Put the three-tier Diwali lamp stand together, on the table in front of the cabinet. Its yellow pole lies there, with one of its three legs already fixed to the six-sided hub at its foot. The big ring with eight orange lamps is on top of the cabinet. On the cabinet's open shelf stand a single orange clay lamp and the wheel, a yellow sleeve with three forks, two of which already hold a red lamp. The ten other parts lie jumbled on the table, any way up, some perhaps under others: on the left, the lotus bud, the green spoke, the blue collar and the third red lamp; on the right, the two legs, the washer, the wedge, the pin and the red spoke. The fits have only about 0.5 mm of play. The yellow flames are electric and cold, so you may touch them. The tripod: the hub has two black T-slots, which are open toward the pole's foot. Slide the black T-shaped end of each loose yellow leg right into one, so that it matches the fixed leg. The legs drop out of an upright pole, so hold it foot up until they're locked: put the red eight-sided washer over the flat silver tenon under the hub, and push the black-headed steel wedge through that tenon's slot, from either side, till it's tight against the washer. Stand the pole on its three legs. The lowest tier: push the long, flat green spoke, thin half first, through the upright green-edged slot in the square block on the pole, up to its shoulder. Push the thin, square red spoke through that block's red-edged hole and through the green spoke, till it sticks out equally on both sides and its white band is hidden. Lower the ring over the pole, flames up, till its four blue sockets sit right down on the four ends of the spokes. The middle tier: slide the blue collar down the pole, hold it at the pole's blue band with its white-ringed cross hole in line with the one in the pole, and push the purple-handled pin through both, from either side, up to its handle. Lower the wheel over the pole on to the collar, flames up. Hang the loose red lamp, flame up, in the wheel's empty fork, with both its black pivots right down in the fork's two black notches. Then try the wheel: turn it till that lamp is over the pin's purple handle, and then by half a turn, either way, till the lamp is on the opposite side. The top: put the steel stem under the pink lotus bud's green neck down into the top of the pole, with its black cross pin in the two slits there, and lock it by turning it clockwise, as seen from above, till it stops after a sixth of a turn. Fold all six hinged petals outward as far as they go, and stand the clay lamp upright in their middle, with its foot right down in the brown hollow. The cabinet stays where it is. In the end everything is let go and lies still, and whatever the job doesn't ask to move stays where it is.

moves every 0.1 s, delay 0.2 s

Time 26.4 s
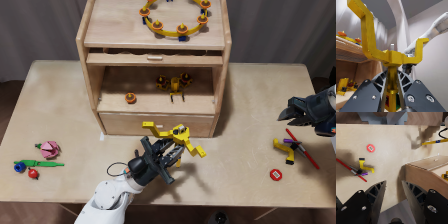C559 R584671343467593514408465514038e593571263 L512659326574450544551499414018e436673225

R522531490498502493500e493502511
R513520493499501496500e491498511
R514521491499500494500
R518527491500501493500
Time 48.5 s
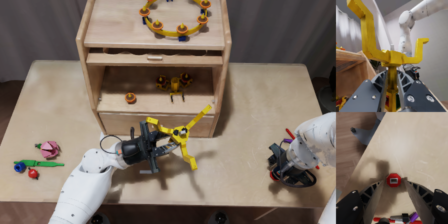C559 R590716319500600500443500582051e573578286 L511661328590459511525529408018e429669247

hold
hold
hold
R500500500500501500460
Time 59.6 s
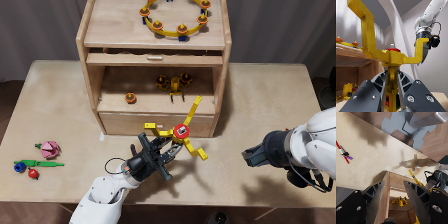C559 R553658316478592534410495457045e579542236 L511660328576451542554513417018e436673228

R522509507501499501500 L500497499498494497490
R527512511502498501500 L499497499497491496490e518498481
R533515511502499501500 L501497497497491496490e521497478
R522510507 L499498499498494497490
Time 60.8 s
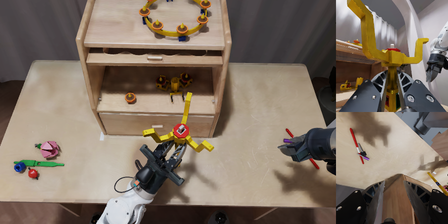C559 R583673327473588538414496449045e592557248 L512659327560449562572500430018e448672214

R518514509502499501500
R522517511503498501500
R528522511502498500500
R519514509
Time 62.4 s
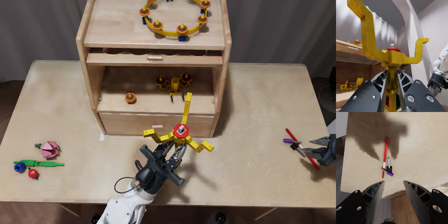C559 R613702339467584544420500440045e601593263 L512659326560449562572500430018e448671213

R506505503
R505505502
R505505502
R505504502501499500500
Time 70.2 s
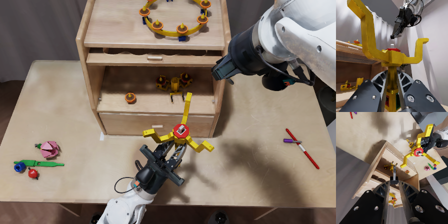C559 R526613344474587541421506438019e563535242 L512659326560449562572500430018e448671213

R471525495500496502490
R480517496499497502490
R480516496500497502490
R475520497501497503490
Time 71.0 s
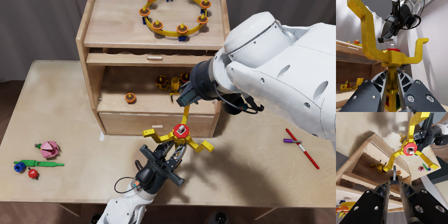C559 R508629341466585540427503432019e560537249 L512659326560449562572500430018e448671213

R478521494499497502490
R482516497500498501490
R487510498e502505509
R491508497500499501490e505504507
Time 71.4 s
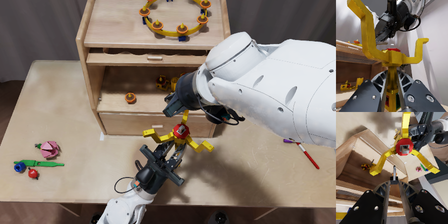C559 R500636340463584540429502430019e558538254 L512659326560449562572500430018e448671213

R492507495500499502490
R493508495
R494506497500499502490
R495505497
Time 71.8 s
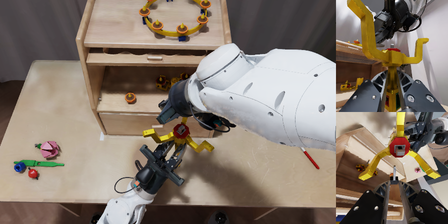C559 R497640339462584539430501429019e558539257 L512659326560449562572500430018e448671213

R496504497
R499503497
R501502496
R502500497
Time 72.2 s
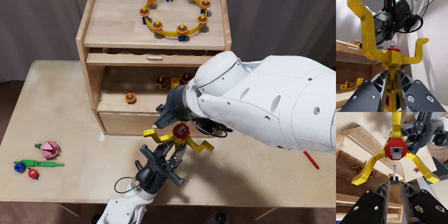C559 R496643337461583539430501428019e558540258 L512659326560449562572500430018e448671213

R501498500
R500498501
R500498501
R500498501
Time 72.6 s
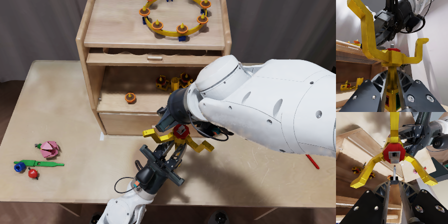C559 R496643336461583538431500428019e559540258 L512659326560449562572500430018e448671213

R500498502
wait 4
R501502499500499501490
R502505498
R502507497
R502504496
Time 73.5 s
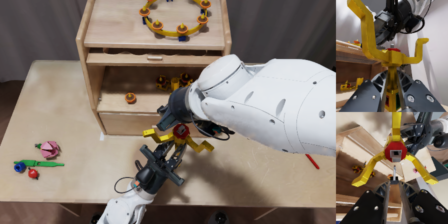C559 R497643336459583539431500428019e559540258 L512659326560449562572500430018e448671213

R504502496500499500490
R503501497
hold
hold
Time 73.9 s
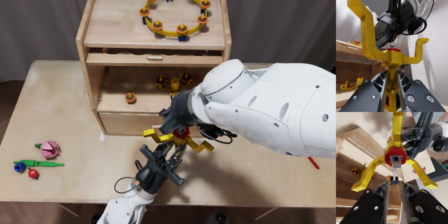C559 R497644335459583538432500427019e560540258 L512659326560449562572500430018e448671213

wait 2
R501500499
R501500498
R502500497
R503500497
R504500497
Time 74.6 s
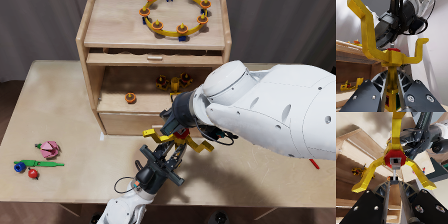C559 R498645334459583538432500427019e561540257 L512659326560449562572500430018e448671213

R504500496
R505499495
R506500494
R504500496
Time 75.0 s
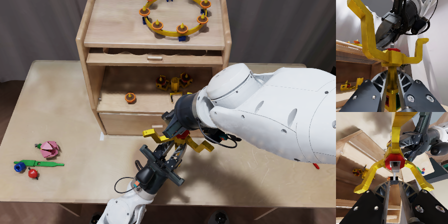C559 R499644333459583538432500427019e562540256 L512659326560449562572500430018e448671213

R504500497
R505500496
R504500496
R504500496
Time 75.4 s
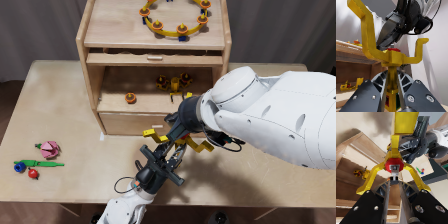C559 R501644331459583538432500427019e563539254 L512659326560449562572500430018e448671213

R505500496
R504500497
R503500497
R504500496 L499501501
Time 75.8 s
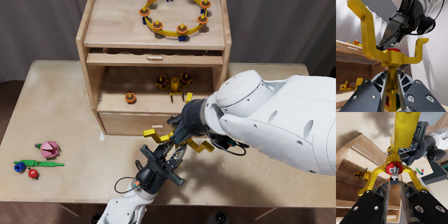C559 R503644330459583538432500427019e565539252 L512658326560449562572500430018e448671213

R500500500 L498502502
R500500500 L497502502
L497502502
L498502502
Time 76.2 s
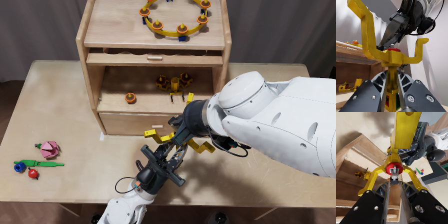C559 R503644329458582539432500427019e565539251 L512658326560449561571500430018e448671213

L498502502
R501500499500500500514 L498502502
R501500499500500500508 L498502501
R501501499500500500505 L499502501
L503498497
L503498497
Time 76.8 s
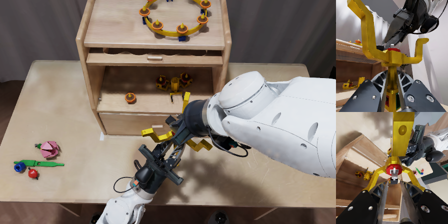C559 R503644329458582539432500427028e565539251 L511659327559450563572499431018e448672214

L502498498
L501499499
hold
hold
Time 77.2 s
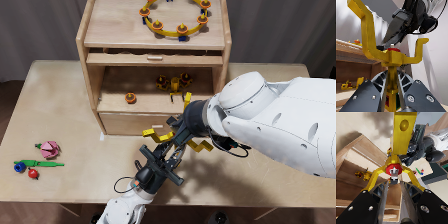C559 R503644329458582539432500427027e565539251 L511659327560449562572500431018e448672213

hold
R502496498
R504491496
R508483493
R511478491
R510480494497503502508
R509485497494506504509
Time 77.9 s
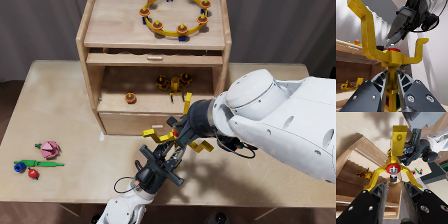C559 R506640327458583538432499427027e567538247 L511659327560449562572500430018e448672213

R507491502492510506505
R506496505489512507500
R506499505488512507500
R506500506488512508500
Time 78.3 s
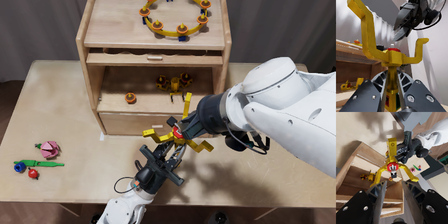C559 R509635325457584534425487436035e569538242 L511659327560449562572500430018e448672214

R506501505488512508500
R507501505487512507500
R508501504487512507500
R509502505488512508500e505505508
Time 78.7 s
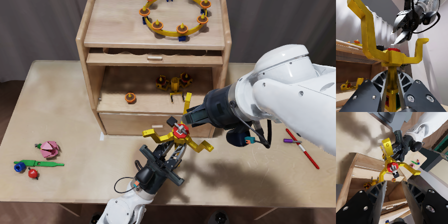C559 R511635327453584526417467454035e570539246 L511659327560449562572500430018e448672214

R510504504488512508500e506506508
R511504504488513507500
R511505503488513507500
R512506503487512507500
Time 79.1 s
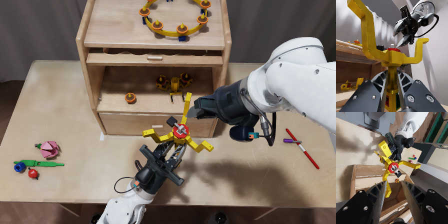C559 R514636328447582519416451477035e571541249 L511659327560449562572500430018e448672214

R513508502487512507500
R514508502488512507500
R514509501487512507500
R515509501487513507500
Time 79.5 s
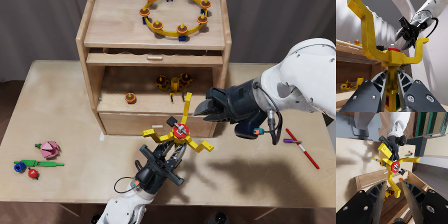C559 R519638329440579514420440503035e571543253 L511659327560449562572500430018e448672214

R516511500488512506500
R516512500488512506500
R514512500488511507500
R513511499490509505500
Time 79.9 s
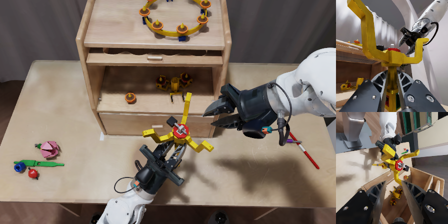C559 R524642329434574511430434528035e572545257 L511659327560449562572500430018e448672214

R511509499492508504500
R508507499493506503500e507506503 L502499498500501501490
R507506499494505503500e509507501 L503499497501502502490
R504503500496504503500 L502498496
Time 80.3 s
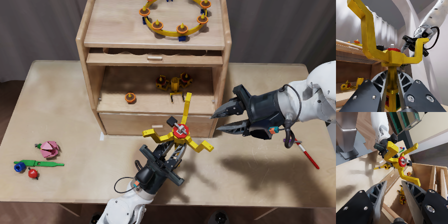C559 R529646328430571510440434546035e572547260 L512659327560449562572500430018e448672214

R505504500496504502500 L502499497501501502490
R506505499495505503500 L502499496500502503490
R505505499496504502500e509506499 L501500497
R503503500e509505497 L500499498
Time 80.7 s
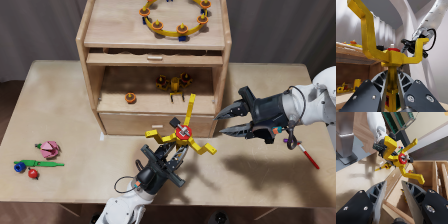C559 R531648328427568510447435555035e574549261 L513658325563450560570503429018e447672213

R499498502
R499497502
R500498501
hold
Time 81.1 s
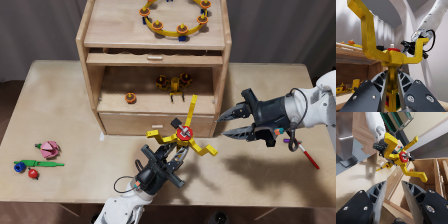C559 R532649328427568510449437558035e577551261 L513658325564451559569504428018e446672213

hold
R505505499495505503500 L507498490503504507490
R511512497490510507500 L514496481505508513490
R516519494487512507500e529522497 L515495477505510515490
R514517495487512508500e528523495 L513495476505510515490
R512515496488512508500 L511496477506509515490
R513517496487512508500 L510497477506508516490
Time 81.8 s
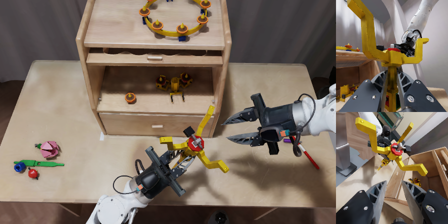C559 R536653327423562511464442573035e583556261 L519658317579462548558520421018e440672212

R514519493486512507500e516518500 L507499478506508516490
R514519493487512507500 L505500479507508515490
R512519494488512507500 L502502481507507516490
R513521492487512507500e515520497 L501502481507507516490
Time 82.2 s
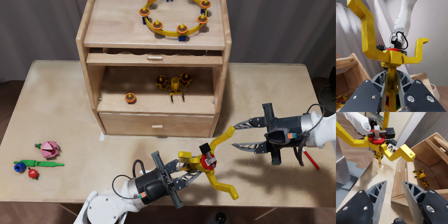C559 R541659325418555515485454588035e590563261 L523658307592480535540539417018e432671211

R512521491486512508500e521524491 L499502483507507516490
R510518494488512508500 L497504484507506516490
R510518494488512507500 L494505486508505516490
R511520492487512507500e519524485 L493506487508505516490
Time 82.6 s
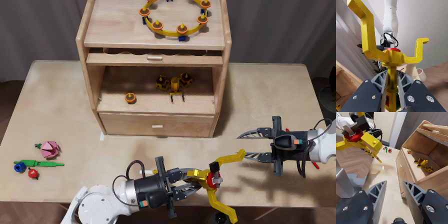C559 R546667323415549520506471596035e595571260 L523661299597502524519554418018e424670214

R510521491487512507500e522528479 L490506489508505516490
R508516495488512509500 L489507490508505516490
R506512496491508506500 L487508492509504516490
R505511496494506503500e509515488 L486509493509504516490
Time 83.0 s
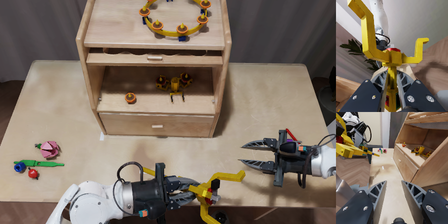C559 R550674320414544527526491596035e602579255 L520666293595524517497565424018e417668217

R502505498497503502500e509512486 L485510496509504517490
L484509498509503516490
R500499502 L483509499509503516490
L482510500509503516490
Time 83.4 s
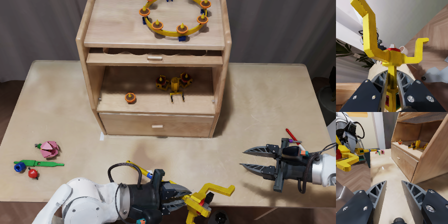C559 R551678319414542530533500595035e605585251 L513671290587546516475571434018e410666221

Re504505492 L481510504510503516490
Re504506491 L481511505510503516490
R499498502 L481510507510502516490
L481510507510501516490e484489518
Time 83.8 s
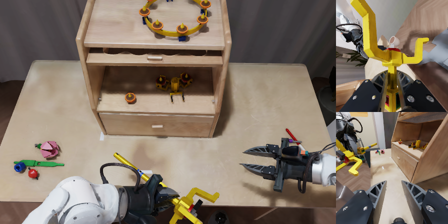C559 R552678319414542529532500595035e605586250 L505676291574564520454570445018e404663226

L481510509510501515490e484488520
L481511511510502516490
L482510513510501516490
Re503505493 L483509514510501516490
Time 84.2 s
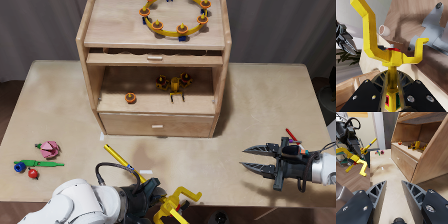C559 R551678319414542530533500595035e606586249 L496681294557577528436564456018e399660233

Re503505493 L483509515510500516490e494491522
L484509518511500515490e494490523
L483509519511500516490
L485509519510499516490
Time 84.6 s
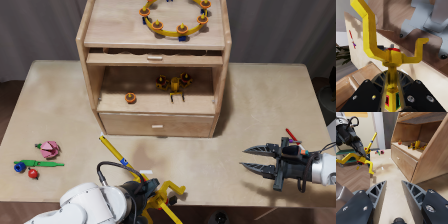C559 R551678319414542530533500594035e606587248 L489685300538583540422552466018e398658240

L488507521510498516490
L488507521511498516490
L489506522511498515490e501489527
L489507522512499512490e495481532
